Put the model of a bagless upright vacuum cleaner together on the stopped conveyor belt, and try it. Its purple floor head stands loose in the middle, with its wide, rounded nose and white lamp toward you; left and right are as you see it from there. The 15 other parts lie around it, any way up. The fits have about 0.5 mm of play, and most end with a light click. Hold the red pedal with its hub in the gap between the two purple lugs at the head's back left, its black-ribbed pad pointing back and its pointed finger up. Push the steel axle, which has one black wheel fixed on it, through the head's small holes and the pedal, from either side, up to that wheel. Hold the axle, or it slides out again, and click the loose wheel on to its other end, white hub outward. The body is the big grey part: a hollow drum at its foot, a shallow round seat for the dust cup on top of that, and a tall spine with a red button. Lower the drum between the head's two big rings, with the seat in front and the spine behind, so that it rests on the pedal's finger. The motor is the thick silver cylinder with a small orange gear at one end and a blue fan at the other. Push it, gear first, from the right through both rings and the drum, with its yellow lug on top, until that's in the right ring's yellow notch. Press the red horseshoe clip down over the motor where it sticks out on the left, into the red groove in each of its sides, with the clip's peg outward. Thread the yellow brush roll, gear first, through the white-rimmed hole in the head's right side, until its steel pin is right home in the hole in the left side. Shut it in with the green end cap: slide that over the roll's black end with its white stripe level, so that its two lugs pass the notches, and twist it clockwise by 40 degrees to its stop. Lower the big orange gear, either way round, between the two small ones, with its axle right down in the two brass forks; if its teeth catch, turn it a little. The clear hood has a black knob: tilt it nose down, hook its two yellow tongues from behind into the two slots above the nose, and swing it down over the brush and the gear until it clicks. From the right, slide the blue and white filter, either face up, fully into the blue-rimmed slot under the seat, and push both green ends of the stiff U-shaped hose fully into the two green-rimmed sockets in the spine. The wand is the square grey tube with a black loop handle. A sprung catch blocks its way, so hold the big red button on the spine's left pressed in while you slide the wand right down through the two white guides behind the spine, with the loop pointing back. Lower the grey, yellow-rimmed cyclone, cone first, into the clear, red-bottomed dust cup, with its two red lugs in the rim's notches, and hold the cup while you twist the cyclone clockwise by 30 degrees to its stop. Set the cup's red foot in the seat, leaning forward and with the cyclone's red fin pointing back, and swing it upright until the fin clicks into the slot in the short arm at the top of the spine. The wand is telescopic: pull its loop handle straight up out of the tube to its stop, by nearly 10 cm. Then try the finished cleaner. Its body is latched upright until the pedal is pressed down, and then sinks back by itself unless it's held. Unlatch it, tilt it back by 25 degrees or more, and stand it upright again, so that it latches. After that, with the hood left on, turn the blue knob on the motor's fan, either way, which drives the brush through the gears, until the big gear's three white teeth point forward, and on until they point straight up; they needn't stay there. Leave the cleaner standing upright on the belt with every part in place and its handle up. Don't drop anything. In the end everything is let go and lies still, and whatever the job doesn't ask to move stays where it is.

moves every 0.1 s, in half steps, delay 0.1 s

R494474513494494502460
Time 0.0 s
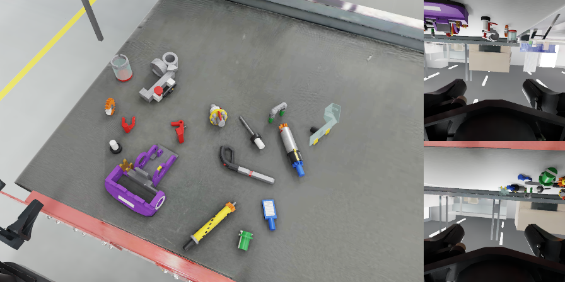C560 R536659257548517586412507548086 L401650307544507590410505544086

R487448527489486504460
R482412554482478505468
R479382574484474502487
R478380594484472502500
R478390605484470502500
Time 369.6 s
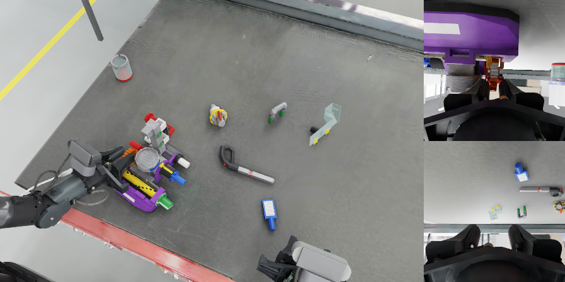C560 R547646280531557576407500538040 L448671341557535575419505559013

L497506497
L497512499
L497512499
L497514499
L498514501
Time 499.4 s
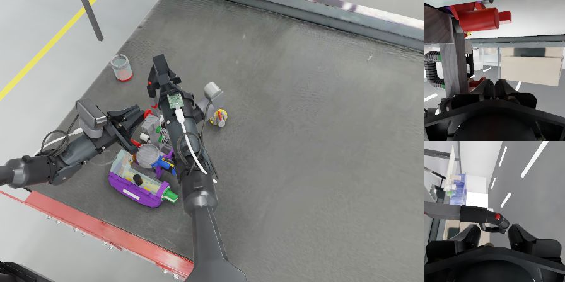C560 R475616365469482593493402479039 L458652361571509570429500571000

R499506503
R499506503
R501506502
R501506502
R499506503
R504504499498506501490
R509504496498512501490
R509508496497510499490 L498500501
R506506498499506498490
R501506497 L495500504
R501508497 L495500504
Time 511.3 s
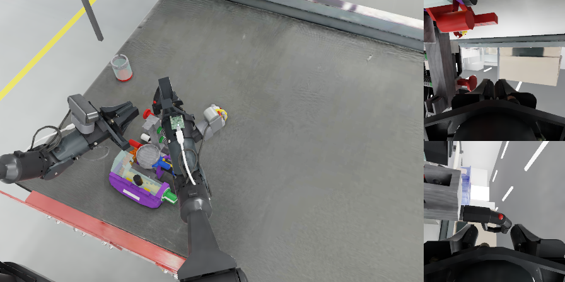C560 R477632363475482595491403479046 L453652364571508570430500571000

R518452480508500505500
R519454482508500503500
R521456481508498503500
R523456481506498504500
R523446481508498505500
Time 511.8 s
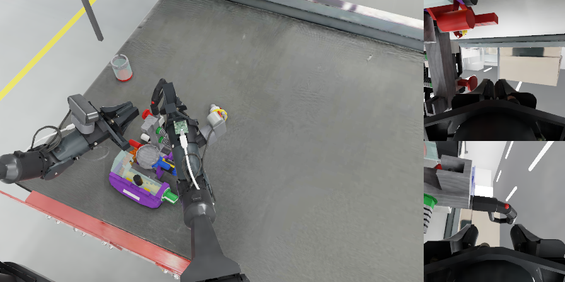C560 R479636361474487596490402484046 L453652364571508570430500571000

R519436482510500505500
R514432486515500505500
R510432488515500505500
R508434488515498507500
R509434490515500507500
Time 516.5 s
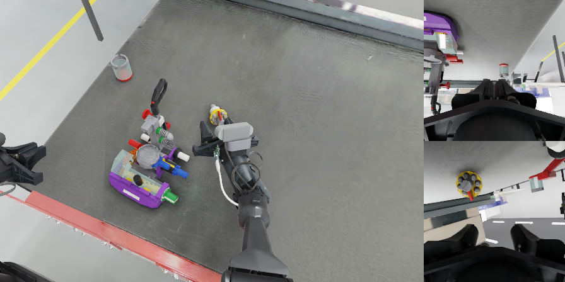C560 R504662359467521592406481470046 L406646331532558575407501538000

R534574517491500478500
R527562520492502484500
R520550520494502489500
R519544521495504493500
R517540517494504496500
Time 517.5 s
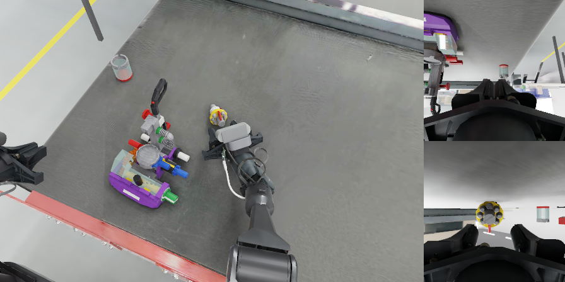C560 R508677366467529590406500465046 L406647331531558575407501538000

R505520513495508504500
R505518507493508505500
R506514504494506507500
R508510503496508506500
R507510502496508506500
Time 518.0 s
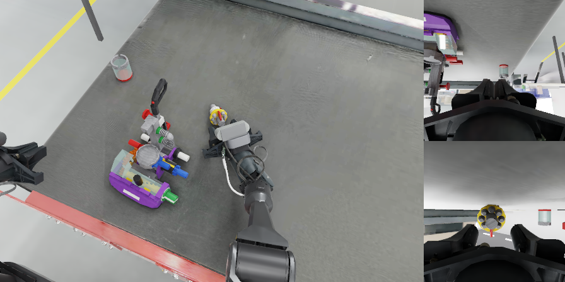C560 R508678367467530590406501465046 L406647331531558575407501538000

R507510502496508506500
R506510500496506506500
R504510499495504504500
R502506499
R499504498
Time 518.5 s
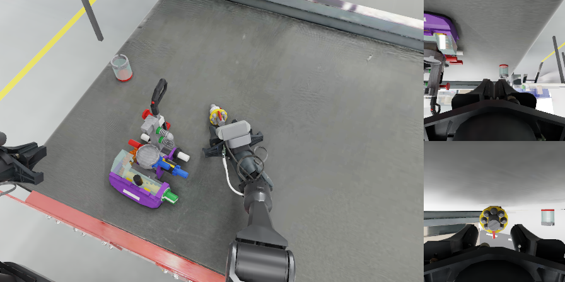C560 R509679368469531590405499468046 L406647331531558575407501538000

hold
hold
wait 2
R497502510
R494504519
R492502524
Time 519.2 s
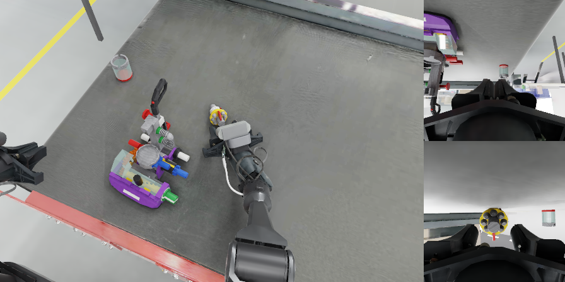C560 R509680368470532590405497469046 L406647331531558575407501538000

R492498524
R493494522
R494494519
R494496519
R494498519
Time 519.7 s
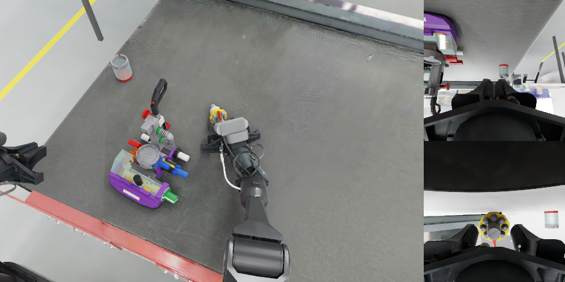C560 R508682372470532590405496469046 L406647331531558575407501538000

R494498517
R496494512
R497490510
R498488507
R498488507
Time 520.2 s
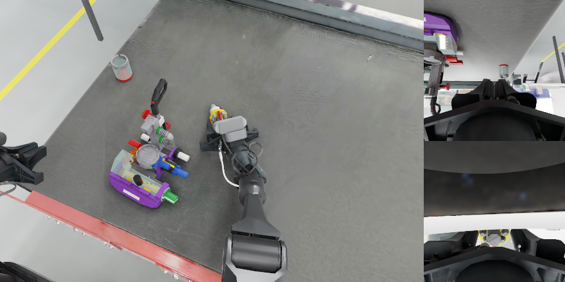C560 R507683373470532590405496469046 L406647331531558575407501538000

R498488505
R500488504
R500490504
R501492502
R501494502
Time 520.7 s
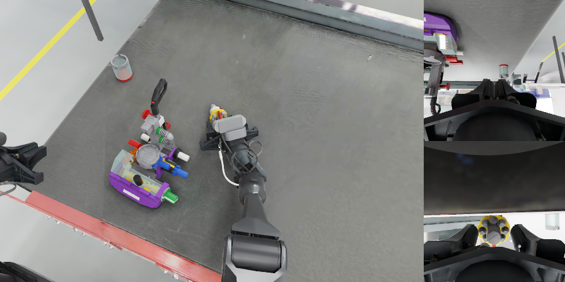C560 R507682374469532590405498469046 L406647331531558575407501538000

hold
hold
R500498500502502499460
R500498500502500499460
R500498500501500502470
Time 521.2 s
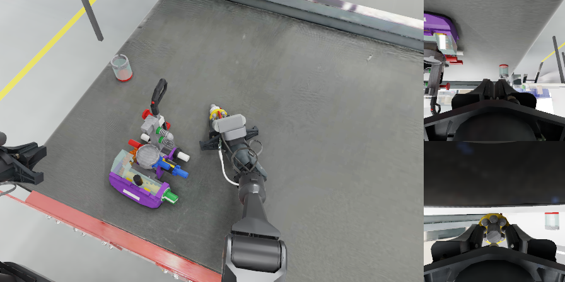C560 R507682374470532590405498468020 L406647331531558575407501538000

R502500499501500502481
R502500499501500502481
R500500500500500500481
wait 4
R500482500 L506486493509502495540
R499464498 L510470488517504489540
R516442496502506499490 L517446489529504480540
R532424494505510496490 L521430494538504475540
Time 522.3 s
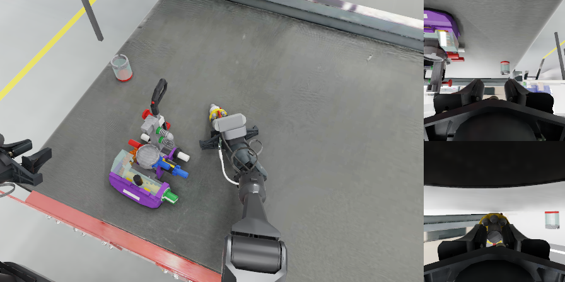C560 R507679374470532590405497469020 L408643330535551578408502540044

R565420486505520492490 L524414506540502470534
R593426475504528488490 L522404517540500470518
R604442469499532487490 L517406528534496472505
R599450467500532489490 L513410536531494475500
R590458466499528492490 L512414543529492476500
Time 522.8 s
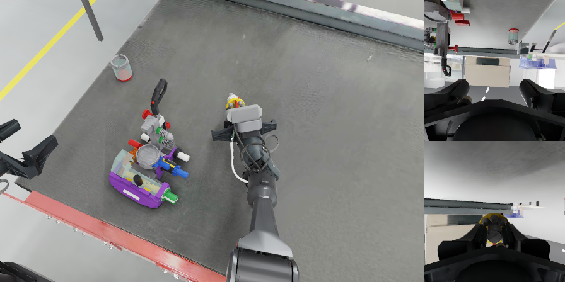C560 R520665371484530594402503483020 L412628333542527587409507541077

R557474476500518494490 L508440531520494484500
R556476472497518493490 L507446540518492485500
R559474465497520493490 L507444551516488485500
R572468458495524491490 L509434563520486484500
R554476469497516493490 L502446544515488488500
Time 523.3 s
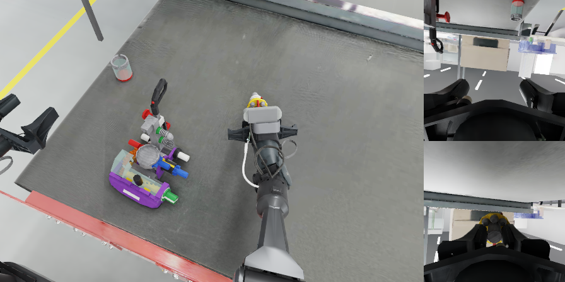C560 R534657365501531595400507499020 L416616344539511591408512538077

R553480465495516493490 L501454549514486491500
R554482456495518493490 L505458558512486491500
R563478446493522494490 L508456572514484492500
R547484461495516493490 L503464548511488494500
R546486457493514494490 L503472548511488496500
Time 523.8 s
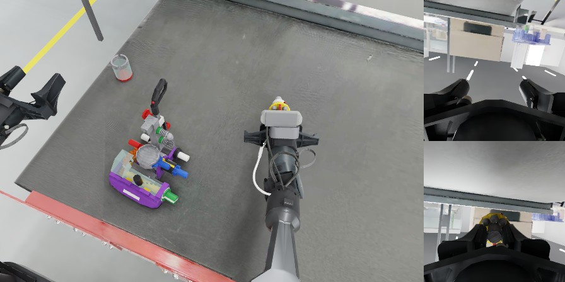C560 R544651357514532594401509511020 L418611355532504595406515531077

R547488450492514495490 L507478557509488496500
R556486438490518495490 L512478570509486496500
R543492456492514495490 L507478547507490497500
R539496451492514495490 L506482545507490497500
R538500443490514495490 L507486551508488499500
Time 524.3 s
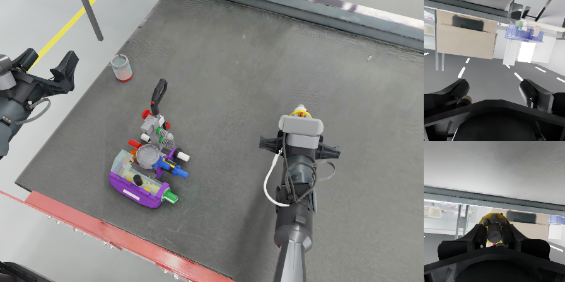C560 R553646347525535591403511522020 L420611369524502597404516524077

R544500430488516496490 L511488562510486498500
R535502450490510497490 L504484539508490499500
R529504446490510497490 L505486536508492499500
R528508438489512498490 L507488540508490499500
R531510424485514499490 L510494554509488501500
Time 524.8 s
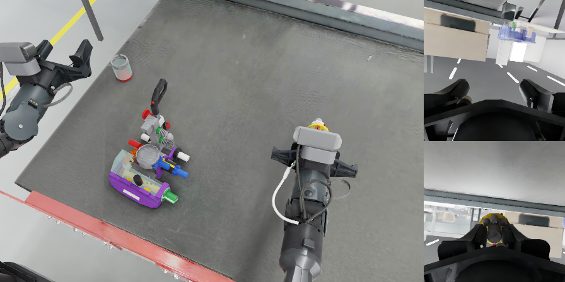C560 R560642333534539586406512532020 L423617383515503599402517515077

R525514448487510499490 L506486532509492501500
R520518445487508499490 L505486530509492501500
R516522436485508501490 L506488532509492501500
R517524421484510502490 L508494544509490501500
R514522446485506501490 L504482526509494501500
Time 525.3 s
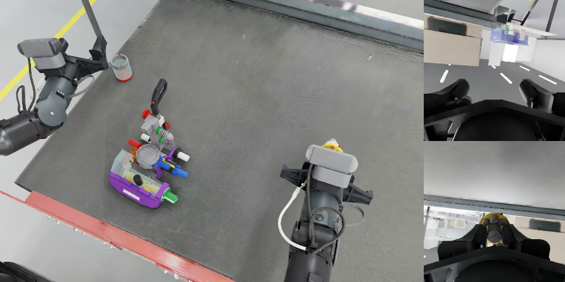C560 R563640321540543581409511539020 L426625393508505600401515507077

R507526444486504503490 L504482522510494503500
R501532435484502504490 L505482524511494502500
R500536421481504507490 L508488531511492502500
R504534447484502504490 L505476518511496500500
R495538448485502506490 L502468512511496500500
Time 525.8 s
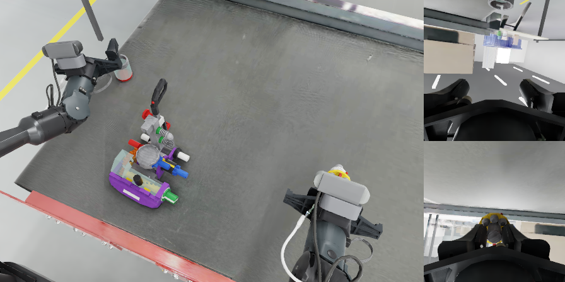C560 R562639306542548577410509543020 L428637402502507600401513501077

R489544442484500508490 L502460510513498499500
R481548428483500511490 L502460512513496501500
R488544451484498508490 L501452504513498501500
R480546454486496509490 L500448500513500501500
R470550449487496511490 L500444500513500499500
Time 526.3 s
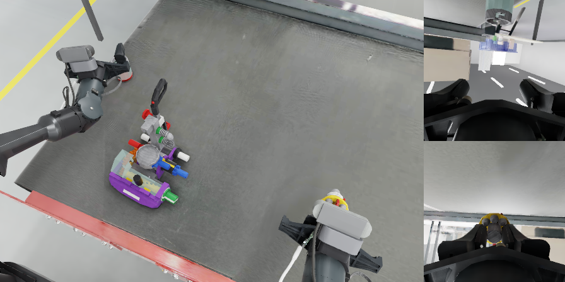C560 R558639293540552576410506543020 L428645407497509600401511496077

R459556438486494514490 L501444502513500499500
R474552461485494512490 L501438497515500499500
R468552465488492513490 L503444501513500499500
R458554462490490514490 L502448506513500499500
R466554472490492512490 L503442501513500499500
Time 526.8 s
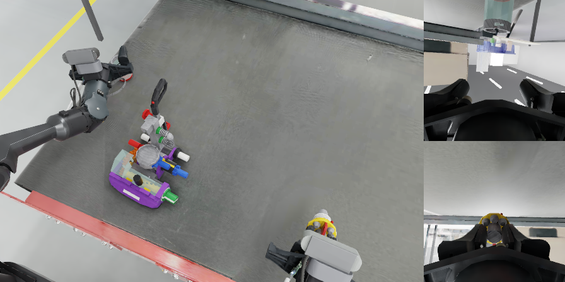C560 R551641282536552577409502541020 L429649409495510599401510494077

R483550489487494511490 L501446502513500501500
R499546503487496511490 L502450506513500501500
R504546505485498510490 L504454509513498501500
R504546505485498510490 L504458509513498501500
R503546507485498512490 L504458509513498501500
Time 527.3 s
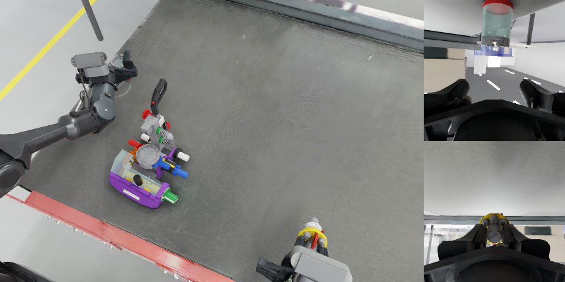C560 R547641279534551579408501539020 L429658413491511599401508490077

R502542506486498509490 L504456509513500499500
R503532503490498508490 L504454509513500499500
R503520501493498505490 L504452509513498499500
R503510501 L504452511515498501500
L504452511513498501500
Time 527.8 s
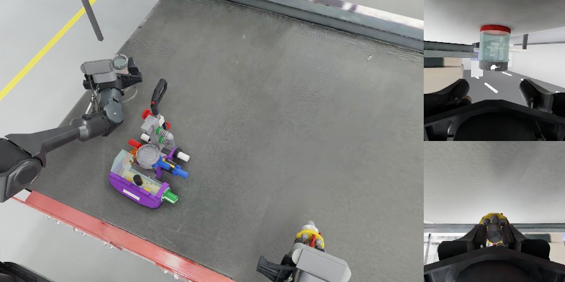C560 R547646279531557576407500537020 L429668416487513598401505487077

L506452511513500501500
L505446509513500499500
L507432506515502499500
L507426506516502498500
L507422506516502498500
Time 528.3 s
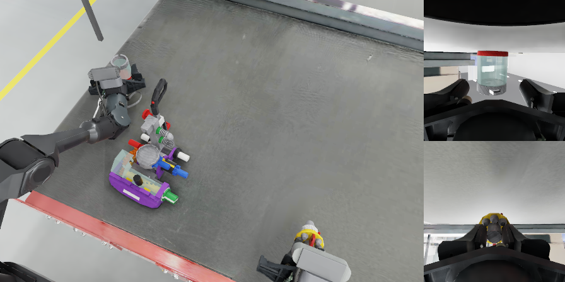C560 R547646279531557576407500537020 L429676417485515598401503484077

L507422506516502498500
L506420504516502498500
L506420504516502498500
L508418505516504498500
L508418505516504498500
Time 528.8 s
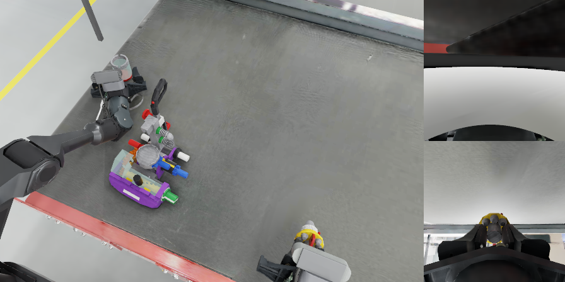C560 R547646279530557576407500537020 L428680418483515597402502483077

L508414505516504498500
L508408505516504498500
L508402505516504498500
L508400503516504498500
L508400503516504498500
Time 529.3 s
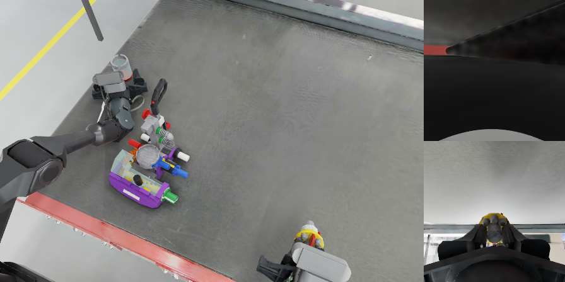C560 R547646279530557576407500537020 L428682418483515597402501482077

L508402503516504498500
L507406502516504496500
L507420502514504497500
L504446500510502498500
L502476499
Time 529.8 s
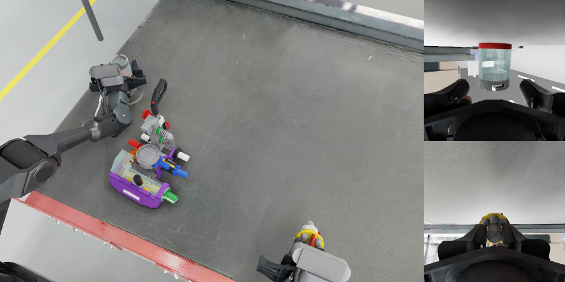C560 R547646279530557576407500537020 L430671419484510598401503484077

L500496500
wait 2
L501516502496500501500
L501532504
L500546504493500503500
L500558506490500502500
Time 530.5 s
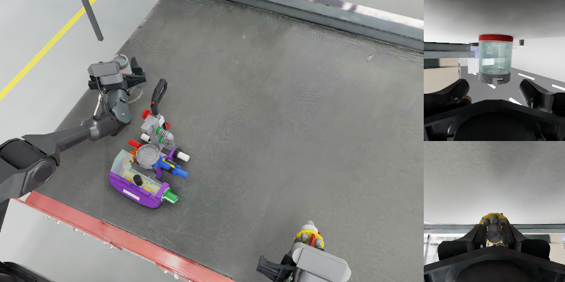C560 R547646279530557576407499537020 L430671419484509598401503484077

L500556511490500502500
L497550516492498501500
L495538515494498500500
L492528518
L493520520
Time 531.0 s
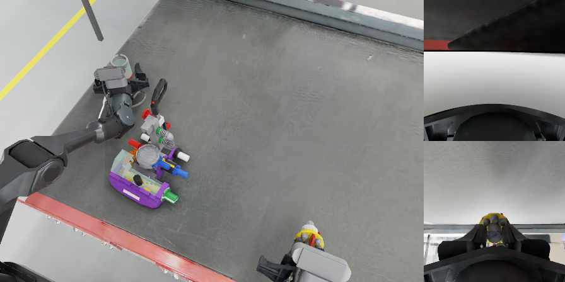C560 R547646279530557576407499537020 L431678421485511598401501484077

L493516522
L491514516
L491518516
L491520516
L493522520
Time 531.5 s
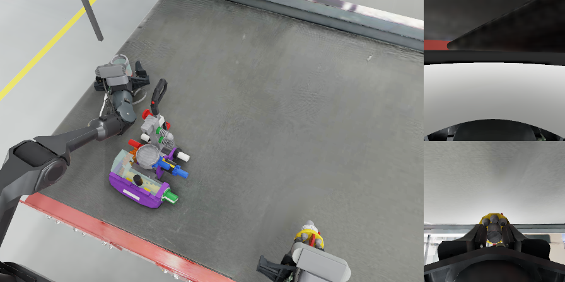C560 R547646279530557576407499537020 L430678424484511598401501484077

L493520515
L493518509
L493516505
L495514504
L495514504
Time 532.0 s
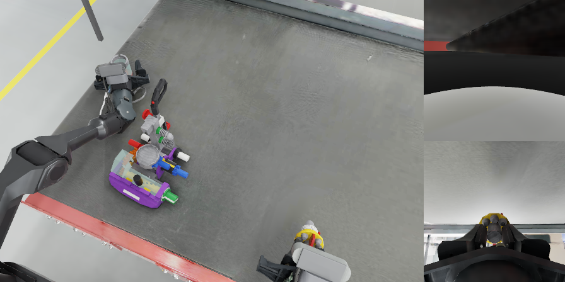C560 R547646279530557576407499537020 L429679426484511598401500484077

L495514504
L497512503
L498508501
hold
hold
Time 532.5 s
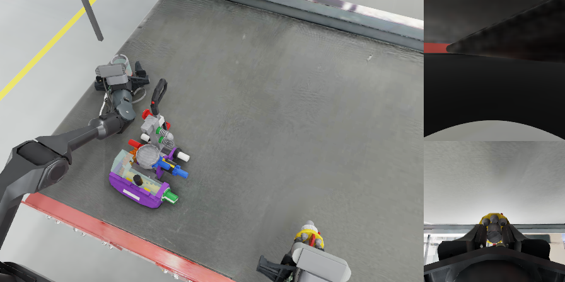C560 R547646279530557576407499537020 L429681426484513598401501484077

hold
L500498500500500500460
L500498500498500501460
L500498500500500500460
L500498500500500500460
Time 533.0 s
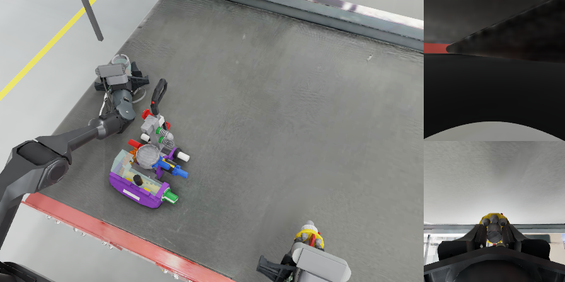C560 R547646279530557576407499537020 L429681426484513598401501484052

L500498500500500500460
L500498500500500500460
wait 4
L500478500
L500456500502500499490
L508430499504504500490
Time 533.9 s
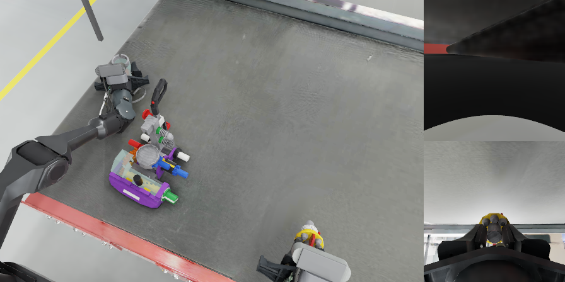C560 R547646279530557576407499537020 L429680426484515598401501484052

L516408498506508500490
L515428499504506500490
L524432495504510500490
L533432492505514502490
L541426491505516502490
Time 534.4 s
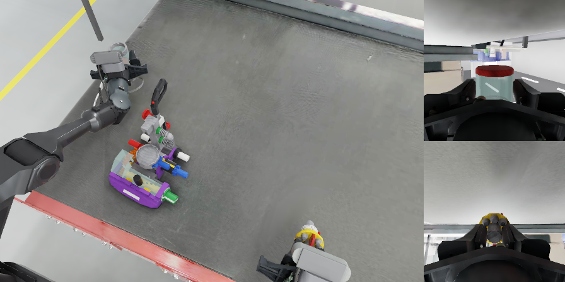C560 R547646279530557576407499537020 L431668426488512599401502488052

L552418485508520503490
L559416482508522505490
L561420481507522506490
L562422477505524509490
L565422473505526509490
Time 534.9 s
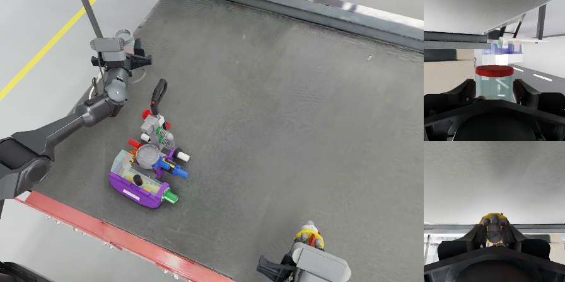C560 R547646279530557576407499537020 L441652424501509600400500501052

L564420471507526508490
L566422464507526508490
L567426462506528511490
L566432460506528511490
L565436458505528513490
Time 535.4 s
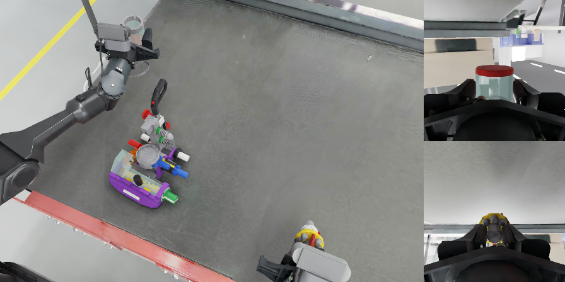C560 R547646279530557576407499537020 L451638419516505599401496516052

L562438455505528513490
L558448456505526513490
L553454459504522511490
L547462461504520509490
L545468460502520510490
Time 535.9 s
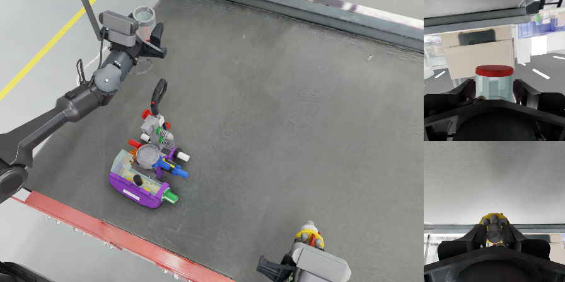C560 R547646279530557576407499537020 L461627412532504595406487532052

L543470460501520508490
L542472463501518508490
L540474464503518507490
L537478462503518507490
L537480462500518506490
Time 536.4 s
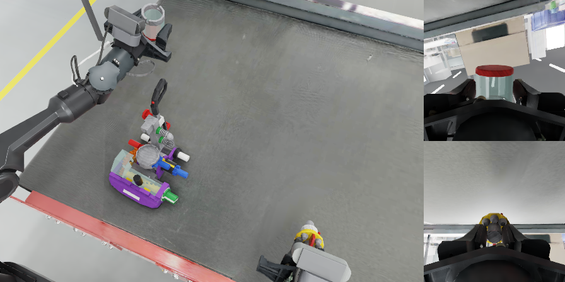C560 R547646279530557576407499537020 L468621406542504591412478542052

L537482462500518504490
L535484463500516504490
L535486463500516504490
L533488464498516505490
L533488464498516505490
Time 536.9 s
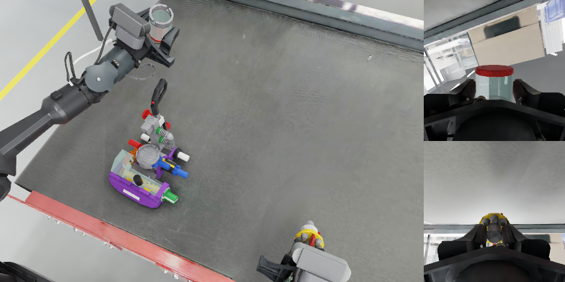C560 R547646279530557576407499537020 L475616399553505585420470552052

L533490464498516505490
L531492463498514505490
L531494463497514503490
L531496463497514503490
L531498465497516503490
